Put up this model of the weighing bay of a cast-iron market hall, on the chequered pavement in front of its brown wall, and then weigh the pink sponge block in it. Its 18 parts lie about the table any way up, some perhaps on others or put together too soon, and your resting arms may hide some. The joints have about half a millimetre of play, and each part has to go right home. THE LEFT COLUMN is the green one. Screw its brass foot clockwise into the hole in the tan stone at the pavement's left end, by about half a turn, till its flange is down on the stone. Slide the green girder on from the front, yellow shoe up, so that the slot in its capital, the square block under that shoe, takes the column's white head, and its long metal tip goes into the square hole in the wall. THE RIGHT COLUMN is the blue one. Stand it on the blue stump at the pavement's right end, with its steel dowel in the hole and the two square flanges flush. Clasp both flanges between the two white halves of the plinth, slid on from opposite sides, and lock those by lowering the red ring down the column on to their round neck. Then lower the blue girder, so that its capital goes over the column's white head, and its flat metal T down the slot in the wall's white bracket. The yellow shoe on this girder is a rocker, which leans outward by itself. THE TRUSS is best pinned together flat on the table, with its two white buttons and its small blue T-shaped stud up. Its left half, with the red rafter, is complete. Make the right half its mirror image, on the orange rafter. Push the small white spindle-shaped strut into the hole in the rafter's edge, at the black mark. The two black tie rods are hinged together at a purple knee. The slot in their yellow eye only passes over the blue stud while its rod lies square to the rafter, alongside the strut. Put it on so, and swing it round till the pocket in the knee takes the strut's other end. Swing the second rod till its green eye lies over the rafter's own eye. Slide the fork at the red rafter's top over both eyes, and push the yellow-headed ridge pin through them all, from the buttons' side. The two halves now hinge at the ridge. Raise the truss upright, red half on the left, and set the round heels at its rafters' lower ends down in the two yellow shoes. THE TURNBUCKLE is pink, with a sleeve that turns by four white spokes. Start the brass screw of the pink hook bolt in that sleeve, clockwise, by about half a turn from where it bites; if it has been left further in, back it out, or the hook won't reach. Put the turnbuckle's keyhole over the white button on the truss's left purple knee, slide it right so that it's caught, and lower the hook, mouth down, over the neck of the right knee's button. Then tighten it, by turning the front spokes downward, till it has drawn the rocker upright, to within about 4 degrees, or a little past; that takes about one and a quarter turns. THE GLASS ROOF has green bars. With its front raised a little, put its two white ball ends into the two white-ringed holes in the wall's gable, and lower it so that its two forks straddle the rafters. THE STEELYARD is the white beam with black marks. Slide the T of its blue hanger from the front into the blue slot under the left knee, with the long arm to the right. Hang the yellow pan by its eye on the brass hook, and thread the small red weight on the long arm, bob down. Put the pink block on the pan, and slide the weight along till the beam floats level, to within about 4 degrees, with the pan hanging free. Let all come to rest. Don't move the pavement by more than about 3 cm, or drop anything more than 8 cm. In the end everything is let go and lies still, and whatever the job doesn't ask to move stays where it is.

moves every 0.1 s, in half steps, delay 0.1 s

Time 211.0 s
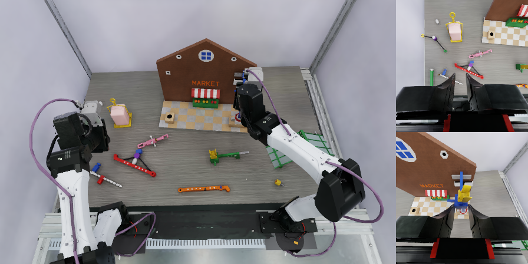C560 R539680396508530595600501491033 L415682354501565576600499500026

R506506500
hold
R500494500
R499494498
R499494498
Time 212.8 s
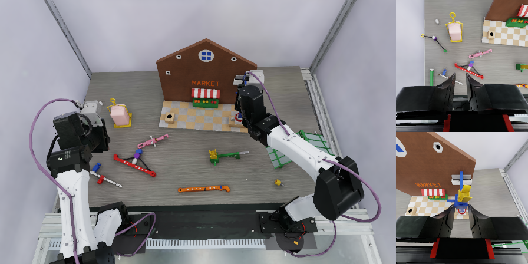C560 R541684397508531595600502491033 L415682354501565576600499500026

hold
R500504500
R500504500503500501490
R500506500
R500506500
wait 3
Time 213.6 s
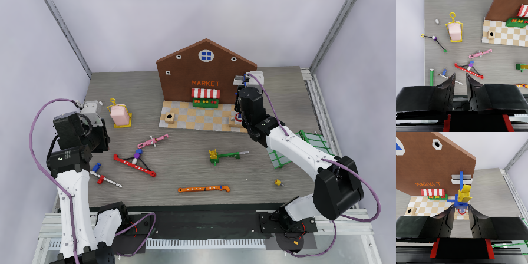C560 R541685397508530595600502491033 L415682354501565576600499500026

hold
R500502500
R500504500
hold
hold
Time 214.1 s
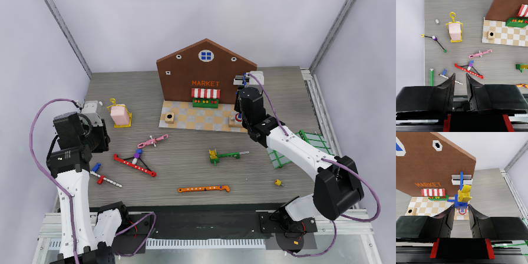C560 R540685398508530595600503491033 L415682354501565576600499500026

hold
hold
R500502500
R500504500
R500504500
R500504500
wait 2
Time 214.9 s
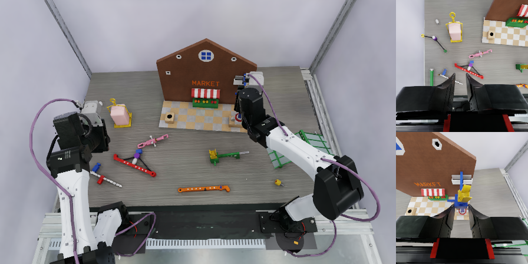C560 R540686398508530595600503491033 L415682354501565576600499500026

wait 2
R500504500
R500504500
R500506500
R502506499
R502506499
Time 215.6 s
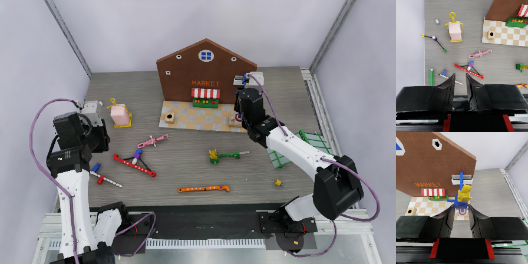C560 R540686398508529595600503491033 L415682354501565576600499500026

R502506499
R499506498
R501506497
R501504497
R501504497
R501506497
R501504497
R501506497
R501504497
R499504498
R501504497
R501504497
R501506497
R501508497
R499508498
R502508499
R501508497
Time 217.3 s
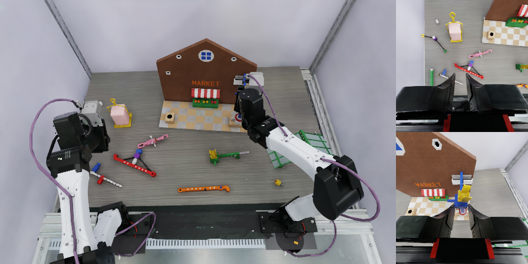C560 R540686398508529595600503491033 L415682354501565576600499500026

R501508497
R501508497
R501508497
R501508497
R501508497
R502508499
R501508497
R501508497
R501508497
R501508497
R501508497
R501508497
R501506497
R501504497
R501506497
R501506497
R501506497
R503506497
R501506497
R501506497
R501506497
R501504497
R501506497
R501506497
R501506497
R501506497
R501506497
R501506497
R501504497
R503504497
R503504497
R503504497
R503504497
R503504497
R503504497
R503504497
R503504497
R503504497
R503504497
R503504497
R503504497
R501504497
R501504497
R501504497
R501504497
R501504497
R501506497
R501506497
R501508497
R501508497
R501508497
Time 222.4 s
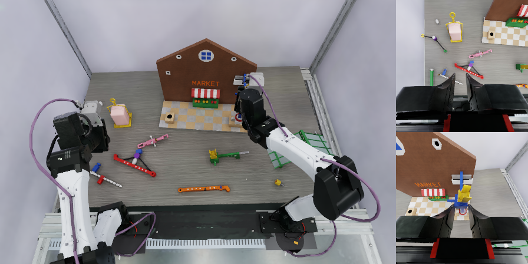C560 R540686398507529596600504491033 L415682354501565576600499500026

R501508497
R501508497
R501508497
R501506497
hold
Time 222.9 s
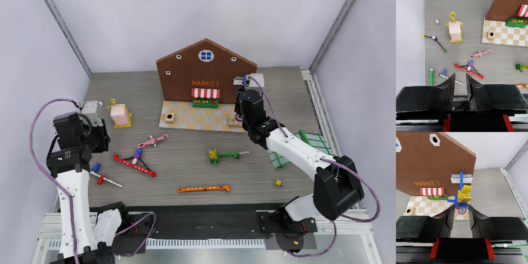C560 R541688397508530595600503491033 L415682354501565576600499500026

hold
R498498501
R498500501
hold
R498502501
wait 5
R498504501
R500504500
R500506500
R500506500
R500504500
hold
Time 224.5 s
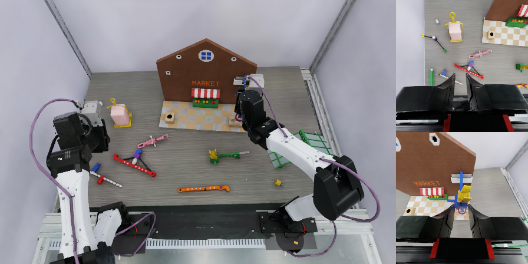C560 R541688397508529595600503491033 L415682354501565576600499500026

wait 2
R498504501
R498506501
R498508501
R499510503
R499510503
R499512503
R498510501
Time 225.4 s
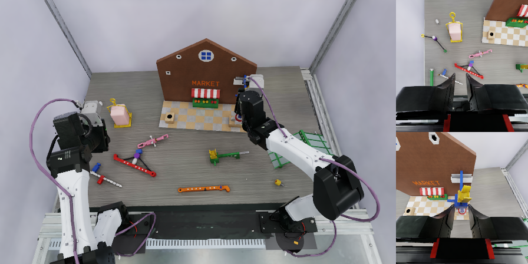C560 R541689397508529595600503491033 L415682354501565576600499500026

R498504501
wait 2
R498492501
R498484501
R498484501
R498486501
R499486503
R499486503
R499486503
R498486501
R498486501
R498486501
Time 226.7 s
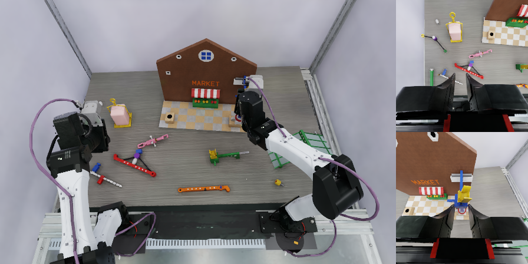C560 R541689397508530595600503491033 L415682354501565576600499500026

R499486503
R501486502
R501486502
R499486503
R498486501
R498486501
R501486502
R498486501
R497486499
R496486499
R500486500
R500486500
R500486500
R500486500
R500486500
R500488500
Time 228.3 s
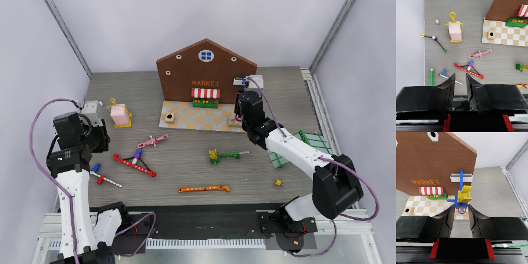C560 R541689397508530595600503491033 L415682354501565576600499500026

R500488500
R500488500
R500488500
R500488500
R500488500
R500488500
R500488500
R500488500
R500488500
R500494500503502501514
R500500500500500500514
R500500500500500500513
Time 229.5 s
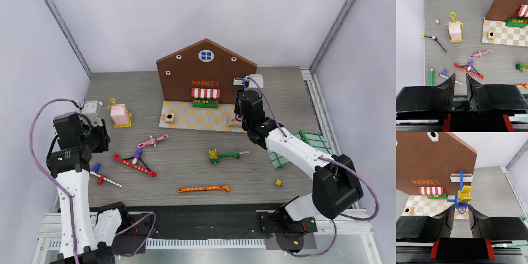C560 R541690397508531595600502491039 L415682354501565576600499500026

R497492503
R494484506508500504500
R492480509510500505500
R492478509511500507500
R491478511511498507500
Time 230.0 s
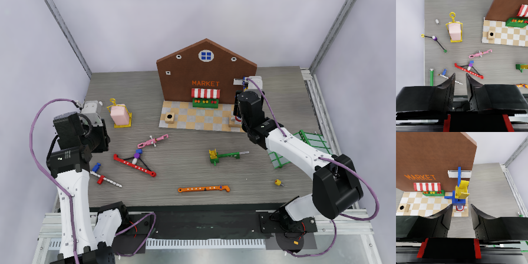C560 R542692396509535593600499490046 L415682354501565576600499500026

R491478511511498507500
R491478511511498507500
R491478511511498507500
R491478511511498507500
R490478509511498507500
R490478509511498507500
R492482509508498506500
R494486506506498504500
R494486506506498504500
R493488504506498504500
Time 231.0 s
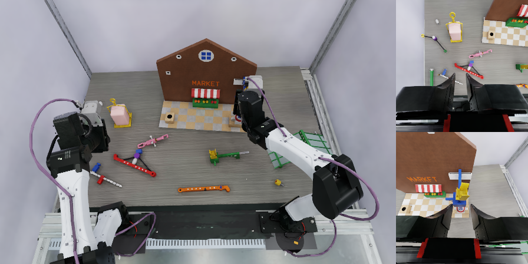C560 R542691396509533594600500490046 L415682354501565576600499500026

R493488504506498504500
R493488504506498504500
R494488506506498504500
R494486506506498504500
R495488504505498503500
R495490504
R495490504
R495492504
R495492504
R495492504
R495492504
R495492504
R497492503
R496494501
